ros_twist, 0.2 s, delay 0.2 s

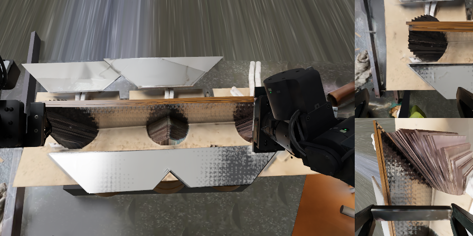R 322 -196 98, 66 1 -75, -75 -3 -66, 83. L 259 265 164, 36 1 -93, 3 -100 -1, 98. Camera 61 10 563, 48 -5 -88, -3 -100 4

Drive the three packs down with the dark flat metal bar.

right_twist: {linear: {x: 0.002, y: 0.002, z: 0.000}, angular: {x: 0.01, y: -0.02, z: 0.00}}
right_gripper: {position: 0.042}
left_twist: {linear: {x: 0.000, y: 0.000, z: 0.000}, angular: {x: 0.00, y: 0.00, z: 0.00}}
left_gripper: {position: 0.098}
